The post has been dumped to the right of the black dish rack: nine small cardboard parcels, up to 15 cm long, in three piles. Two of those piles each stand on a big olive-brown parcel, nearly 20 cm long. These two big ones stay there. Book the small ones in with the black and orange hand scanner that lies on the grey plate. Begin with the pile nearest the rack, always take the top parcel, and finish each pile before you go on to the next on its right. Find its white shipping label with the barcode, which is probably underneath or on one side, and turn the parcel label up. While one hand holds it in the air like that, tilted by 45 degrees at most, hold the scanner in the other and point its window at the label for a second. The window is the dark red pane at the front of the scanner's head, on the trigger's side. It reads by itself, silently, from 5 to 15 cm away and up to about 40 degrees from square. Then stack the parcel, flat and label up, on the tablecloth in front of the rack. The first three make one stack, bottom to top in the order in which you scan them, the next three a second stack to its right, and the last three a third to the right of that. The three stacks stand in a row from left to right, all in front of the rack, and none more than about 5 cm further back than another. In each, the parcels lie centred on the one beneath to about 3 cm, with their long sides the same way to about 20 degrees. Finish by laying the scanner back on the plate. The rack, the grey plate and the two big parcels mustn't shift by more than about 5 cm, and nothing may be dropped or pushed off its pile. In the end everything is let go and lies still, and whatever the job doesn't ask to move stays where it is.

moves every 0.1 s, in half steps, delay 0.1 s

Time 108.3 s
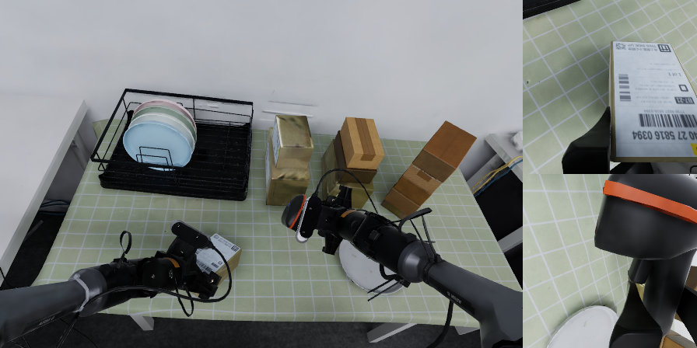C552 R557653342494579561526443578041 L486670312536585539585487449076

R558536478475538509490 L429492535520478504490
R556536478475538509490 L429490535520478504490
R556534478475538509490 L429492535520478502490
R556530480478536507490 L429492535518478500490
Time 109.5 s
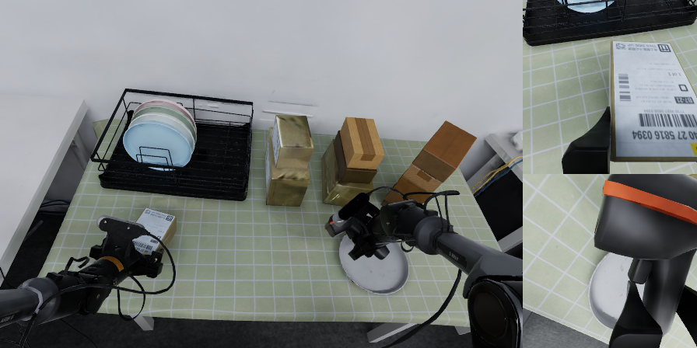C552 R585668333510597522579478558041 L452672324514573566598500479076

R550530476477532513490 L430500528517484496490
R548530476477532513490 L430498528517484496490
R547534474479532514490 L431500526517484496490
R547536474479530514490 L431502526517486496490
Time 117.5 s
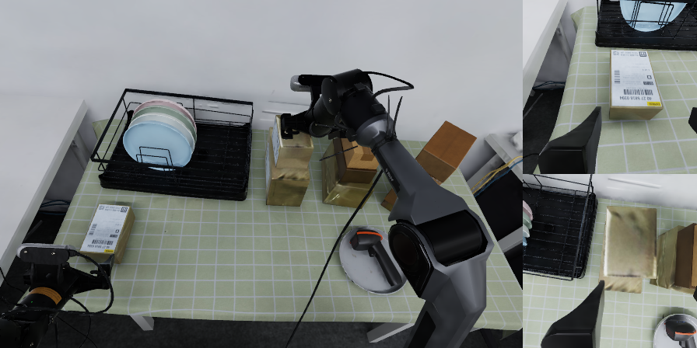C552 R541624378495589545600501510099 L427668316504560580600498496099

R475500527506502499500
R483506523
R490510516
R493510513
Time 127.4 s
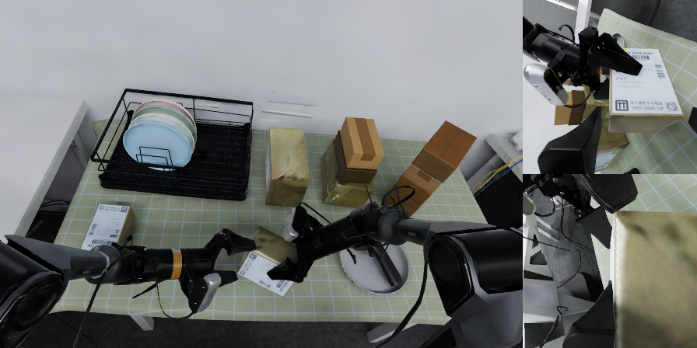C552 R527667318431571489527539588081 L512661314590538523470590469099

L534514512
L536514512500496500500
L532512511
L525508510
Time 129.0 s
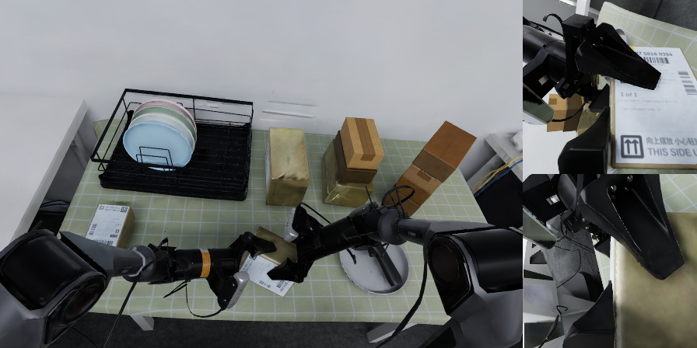C552 R527667318431571489526539588081 L523665317589538525470590468080

hold
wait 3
R500498500500500500520
R500498500500500500520
R500500500500500500516
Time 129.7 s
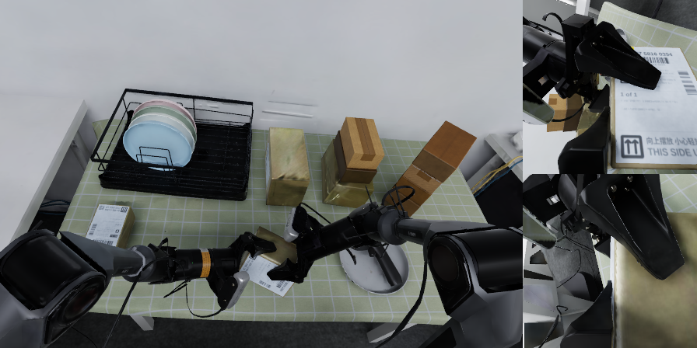C552 R527667318431571489526540588097 L523666318589539525470590468080

L500496500
L500494498
L500494498
L500494498
L500494498
L500496498
R512488503 L500496498
R526476504 L500496498
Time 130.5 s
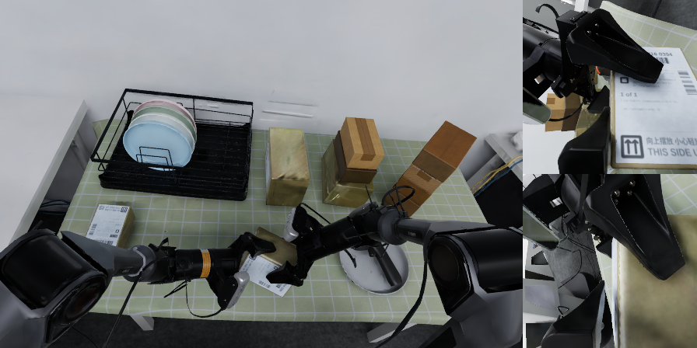C552 R527666318430571489527539588099 L523666318589539525470590468080

R538462504 L500496498
R547456502
R549452499
R551452499
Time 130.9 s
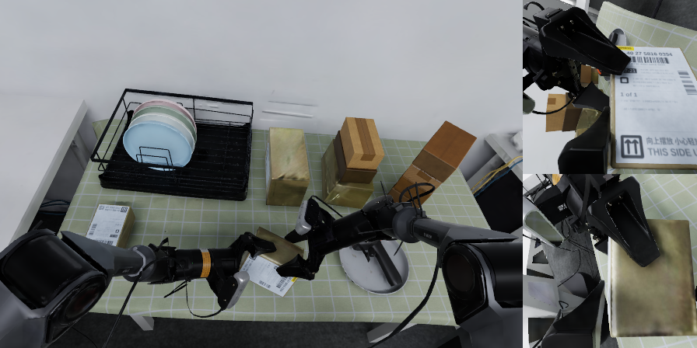C552 R534659320430571491527538588099 L523666318589538525470590468080

R557460494497504495500
R561468493496510491500
R568482490495518487500
R572492491495522485500
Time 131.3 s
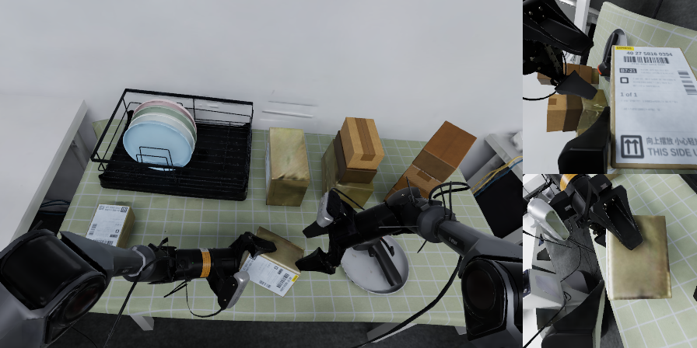C552 R545652321433574496535536586099 L523666317589538525470590468080

R573502494496526483500
R574510492496526483500
R574516492496528483500 L495502505493488503490
R577520495496530481500 L490502508485478505490
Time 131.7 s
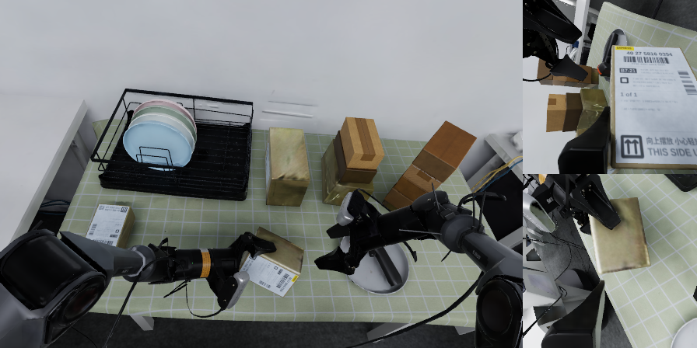C552 R555652320438578503548534581099 L523665317589538525470590467080

R577522497497532479471 L484502515478466507490
R577522497497532479471 L482504518473460510490
R577522497498532479483 L477506520471456510490
R577522497498532479500 L475506521469456510490
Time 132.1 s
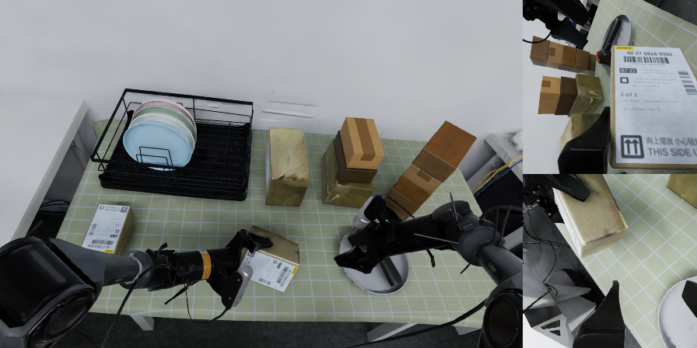C552 R567654320448584513564529571070 L520665319581546536474584452080

R577522497499530477500 L475508519469456510490
R577524497498532479500 L474508517467456509490
R579524497498532479500 L474508515468456507490
R579524497498532479500 L472506514468456507490
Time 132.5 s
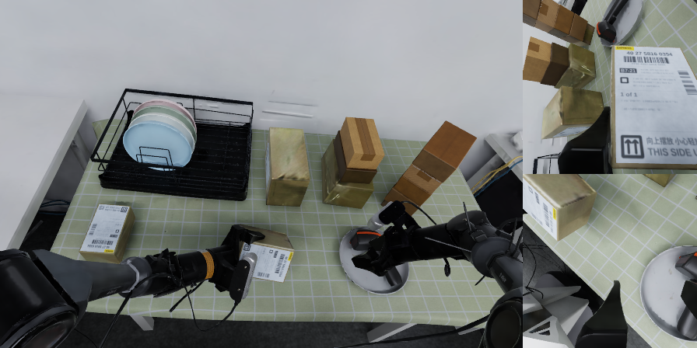C552 R579657320459589521577521560070 L516665322569556545484573434080

R579522497498532479500 L474502517470456508490
R577524495498532479500 L476498517470458506490
R577524495500532480500 L476496517468458505490
R577526497500532480500 L474498515466458505490
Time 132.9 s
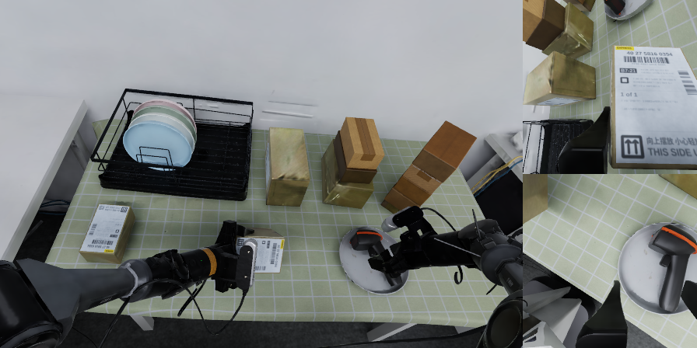C552 R590659320472592526587513547070 L512666324556566550498561421080

R576530499500532480500 L473498512464460504490
R574536500500530480500 L473498510465462502490
R554550504499522485500 L474498508463464502490
R533556507498516491500 L475496509465466500490
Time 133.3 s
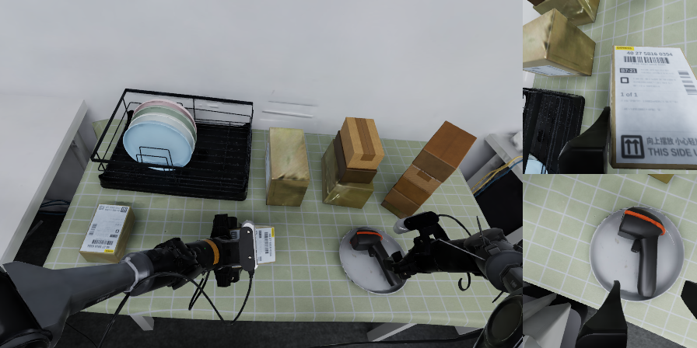C552 R601664320486594531594503533070 L507665325543576548515546413080

R517546506497510495500 L482496506473474500490
R507528504498506498500 L478496507473476500490
R504516501 L476496507469474499490
R500510500 L480496506475480501490
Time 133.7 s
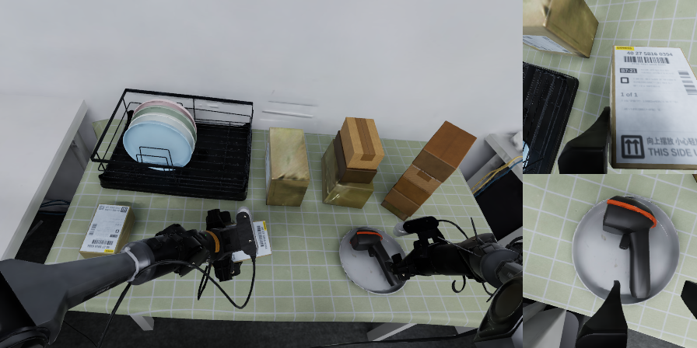C552 R603668321489595531596501529070 L504665327536583542529533410080

R498510498 L483498504476482499490
R498510498 L485500503478484499490
R498510498 L485500503476482499490
R500508500 L487504501480486500490
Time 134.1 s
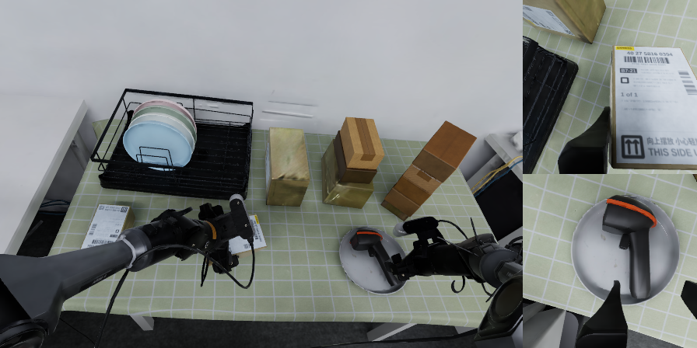C552 R603669321489595530596501529070 L501663328533587536539522411080

R500504500 L487506501480486500490
L487508501478486499490
L487506501478486499490
L492506498482492500490
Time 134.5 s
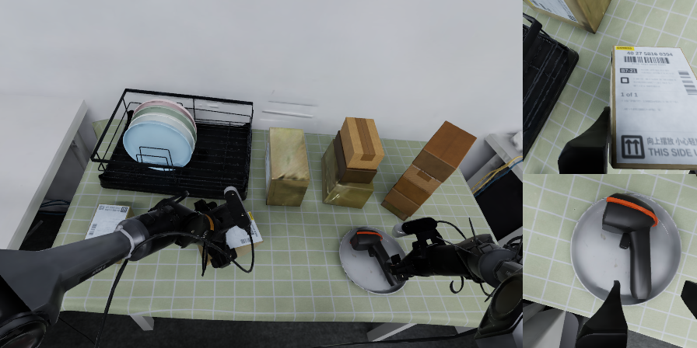C552 R603669321490595530596501529070 L499663329531590531545515412080

L497508497488496499490
L501508496492500500490
L503508497
L503506497
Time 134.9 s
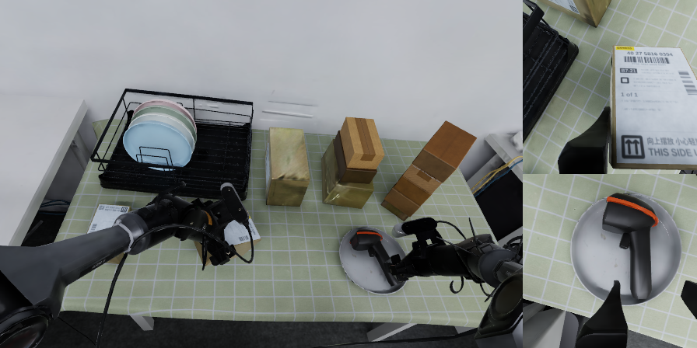C552 R603669321490595530596501529070 L498663329531591529548511413080

L501506496
L501506496
L500504498
hold
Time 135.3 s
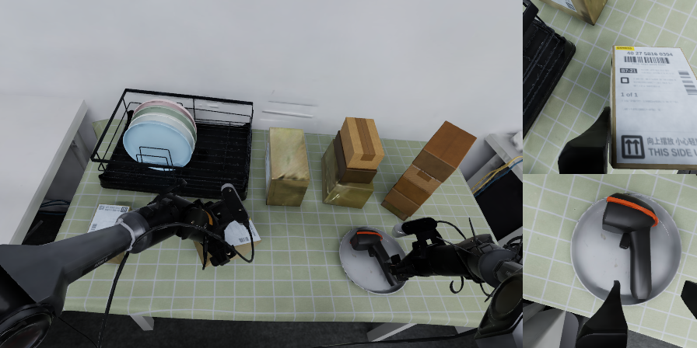C552 R603669321490595530596501529070 L498664328531591527547510412080

hold
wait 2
R498518510500494500500
R496534520500490500500
R496550526500490498500
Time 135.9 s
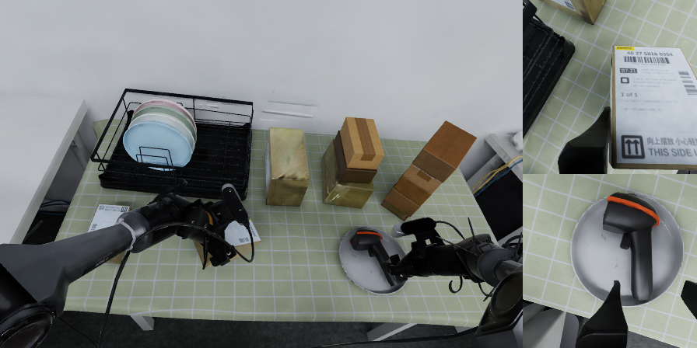C552 R602673322488595529595502531070 L498664328531591527547510412080

R496554526502492498500
R497552524
R495550521
R496544518
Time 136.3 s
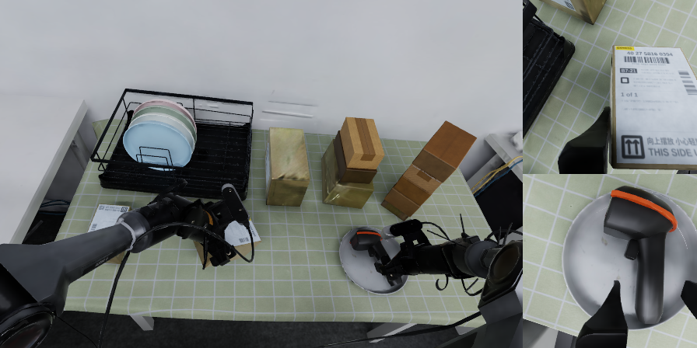C552 R602681326487595529594502533070 L498664328531591527547510412080

R497538514
R500522508
R501510504
R500502502500500500460
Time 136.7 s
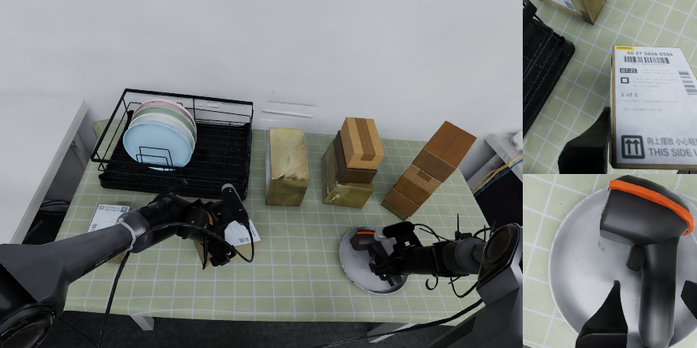C552 R602686327489595530594501533063 L498664328531591527547510412080

R498500500500500500460
R498500500500500500460
R500500500500500500461
R500500500500500500461
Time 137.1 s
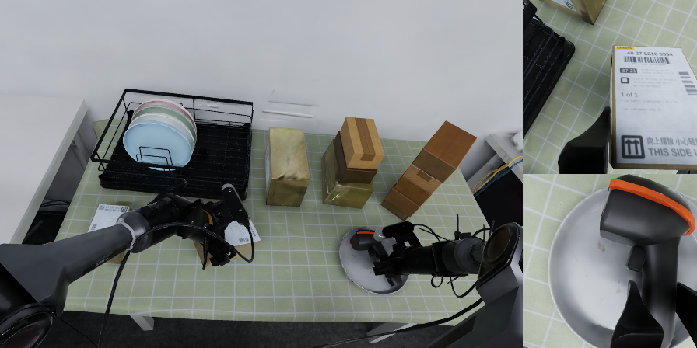C552 R602686328488595530594501533040 L498664328531591527547510412080

R500500500500500500461
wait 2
R500488500
R500476500
R500458502
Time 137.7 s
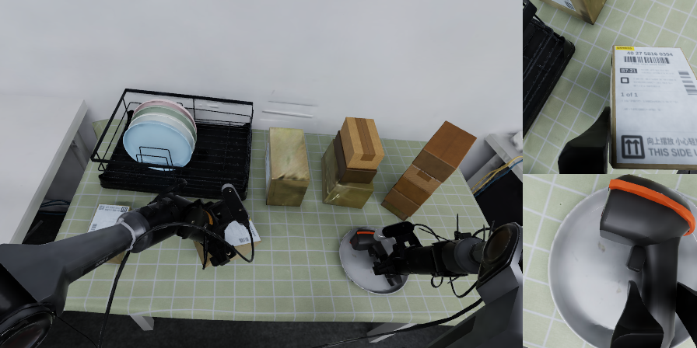C552 R602685327489595529595501532040 L498664328531591527547510412080

R499440504
R483436511510494494490
R470438516515490489490
R455444519522486484490
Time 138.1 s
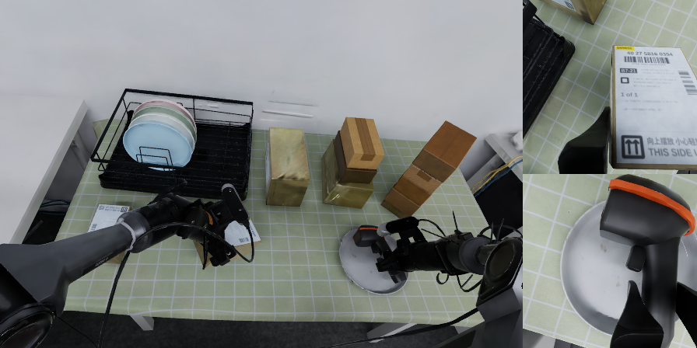C552 R599677328490594532594499534040 L498664328531591527547510412080

R449450517524486483490
R451452520529488480490
R452452524531488480490
R451450526533488481490
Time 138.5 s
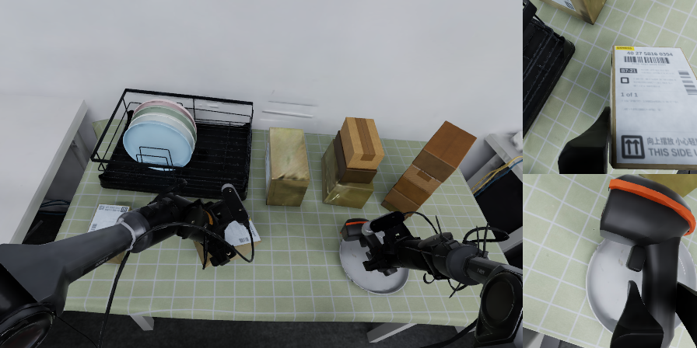C552 R589671329495590542590486541040 L498664328531591527547510412080

R451450526533488481490
R452450524533488481490
R452448522535488481490
R452446522535488481490
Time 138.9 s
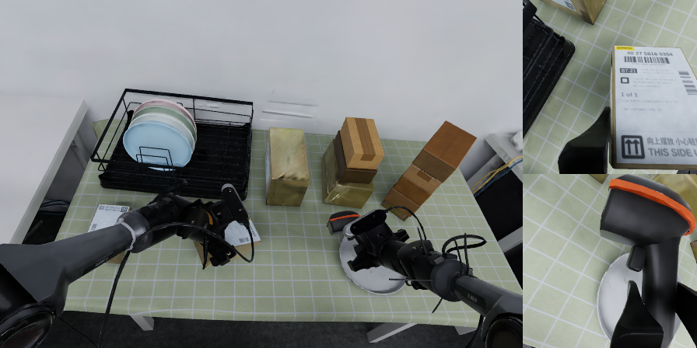C552 R580665332499583555583470547040 L498664328531591527547510412080

R452444522535488481490
R452444522535490483490
R452442520535490483490
R453440518535490483490
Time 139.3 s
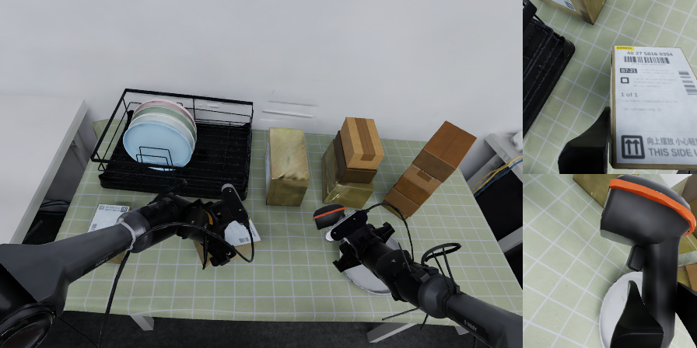C552 R569658334501572569574452548040 L498664328531591527547510412080

R453438516533490483490
R454438514533490483490
R454438512533490483490
R454436512532492485490
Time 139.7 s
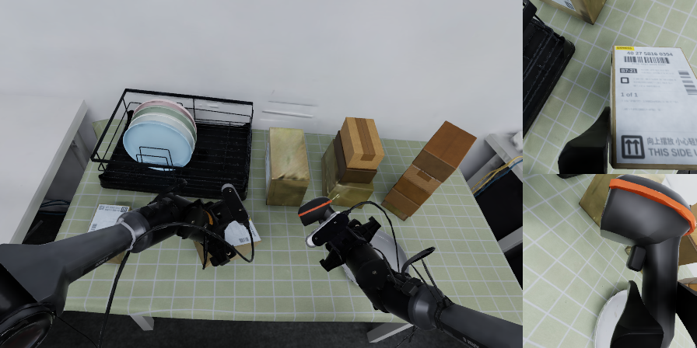C552 R560651334502561579564439546040 L498664328531591527547510412080

R453434510532492485490
R451434510530492484490
R448432511530492484490
R451434510530494484490
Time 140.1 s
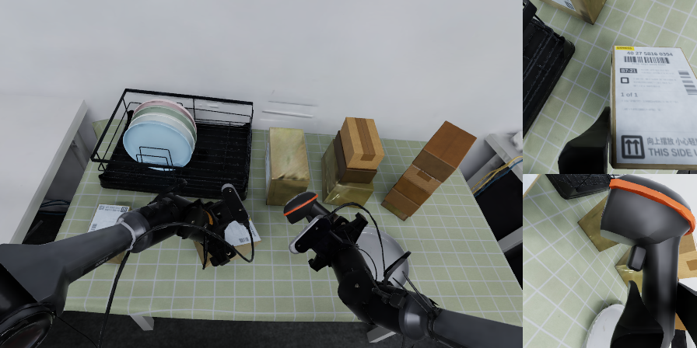C552 R553645334502551586556428542040 L498664328531591527547510412080

R451436508528494486490
R468450507522498493490
R484464509515500497490
R496476509510502500490
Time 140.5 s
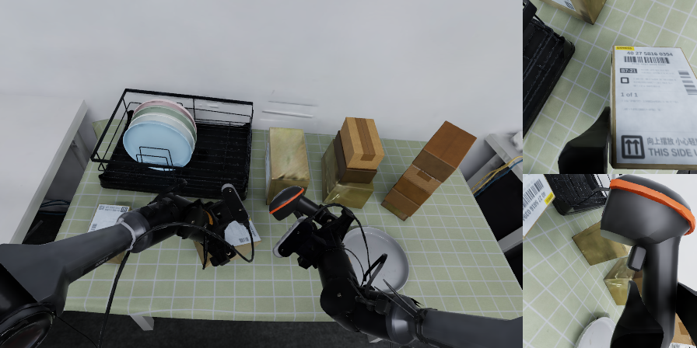C552 R547640334501543590548421537040 L498664328531591527547510412080

R498480510508502502490
R498480510507502504490
R496480507507502504490
R496482507505502503490
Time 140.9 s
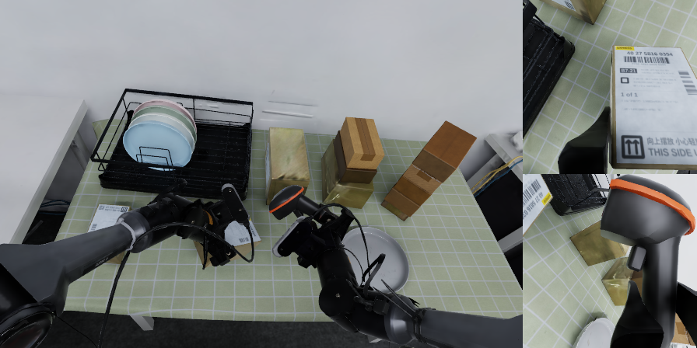C552 R547638335502541591549420535040 L498664328531591527547510412080

R497486505
R499492504
hold
hold
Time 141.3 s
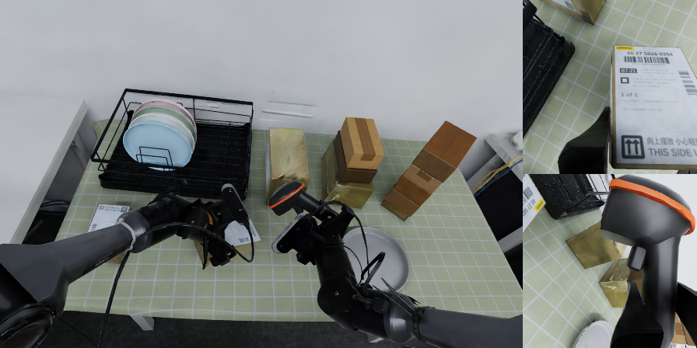C552 R547637335502540591550420534040 L498664328531591527547510412080

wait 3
R516512502495502505490 L479496503504490499490
R532526503487506511490 L458494505507480495490
R547540502480508516490 L439490509510472494490
R550550497476508517490 L429484513514470493490
R550554495473508519490 L429482515516468491490
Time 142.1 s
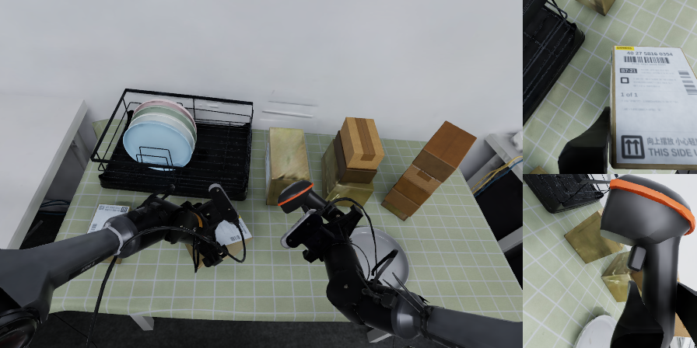C552 R554641336504547588557427536040 L490664329529590533558511419080

R551554493473510521490 L428482513516468491490
R551554491473510521490 L428482513516468491490
R549554490473510521490 L428482513514470491490
R548554488473510521490 L429482513515470489490
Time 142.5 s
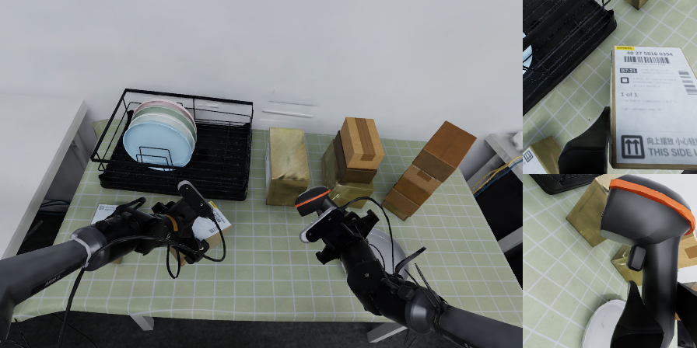C552 R563648336505559581568439540040 L478662330526586544572514432080

R548554486473512521490 L430482511517470489490
R549554484471512520490 L430482511517470489490
R549556482469512520490 L430482509517472489490
R548556480467512521490 L428482509517472489490
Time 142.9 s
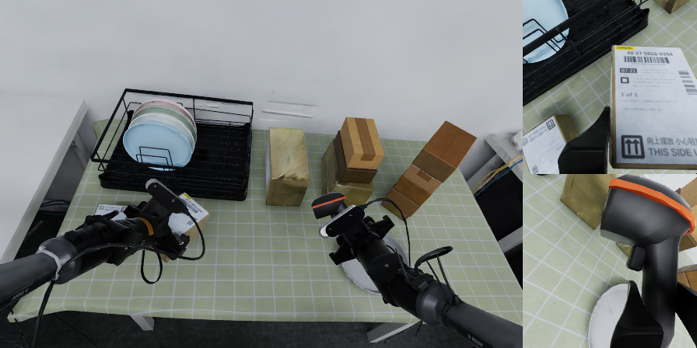C552 R573655335505569572578452541040 L467660332522581554583514446080

R547554482469512522490 L428482509517472487490
R545550483468514524490 L430482509517472487490
R547548482468514524490 L431482507517474487490
R546548479468512524490 L431484507517474489490
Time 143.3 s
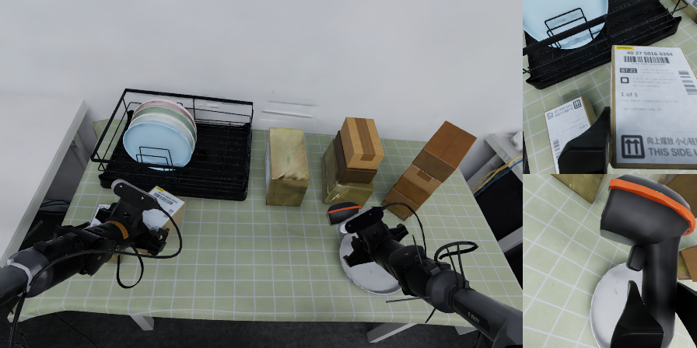C552 R584663333503581558587469539040 L453658333516575564592511464080

R546548479468512526490 L431484507517472487490
R544546479470512526490 L431484505517472487490
R544546477470512526490 L431484505517472487490
R542546477470512526490 L431486505518472485490
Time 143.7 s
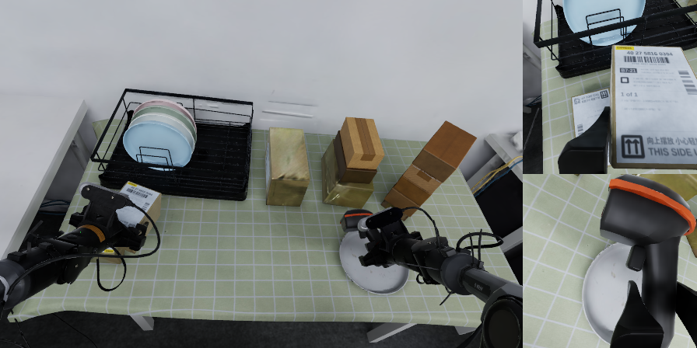C552 R594669331498589545593485534040 L441657334509569571598507480080

R541548474470510526490 L431486505518474485490
R532552474474508525490 L432492503517476487490
R522552476479506522490 L438496503517478489490
R506540483486504517490 L458498503512486490490
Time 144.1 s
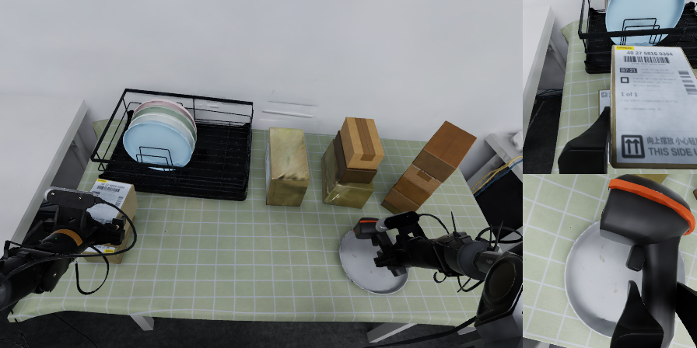C552 R601676328493593535595496530040 L431656334503564577600503494080

R494536490493502513490 L477514501508492493490
R487532495495500511490 L490526500505496495490
R487532495498500508490 L494532499
R489528493498500508490 L496524499
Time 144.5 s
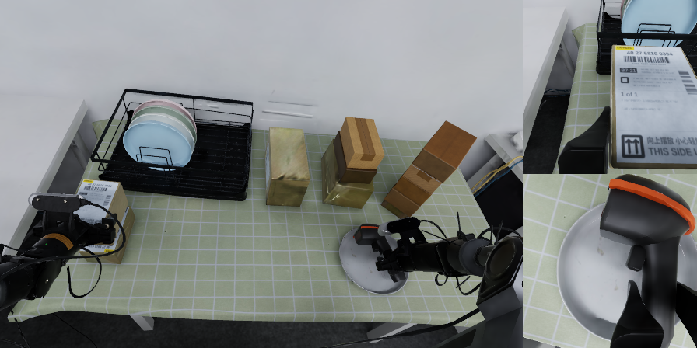C552 R602681328490594533595500530040 L428659335502561579600499498080

R489524493499500506490 L498520500
R488522491496502507490 L500518500
R486520489496502507490 L500518498
R486520489496500507490 L500518498
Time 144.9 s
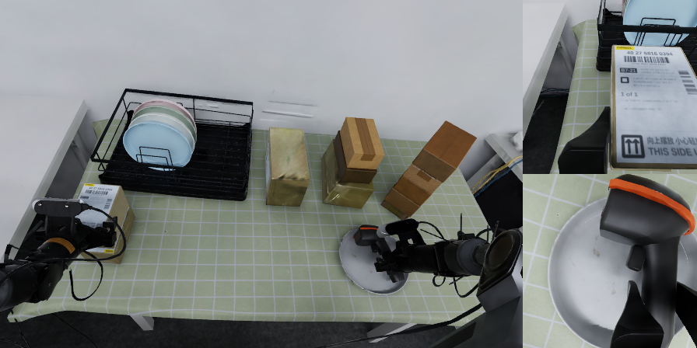C552 R603683329491594533596499529040 L427662335502561579600499498080

R484520488496500507490 L500518498
R484518488496500507490 L500514498
R484514488496500507490 L500508498
R484510490498500508490 L501506496
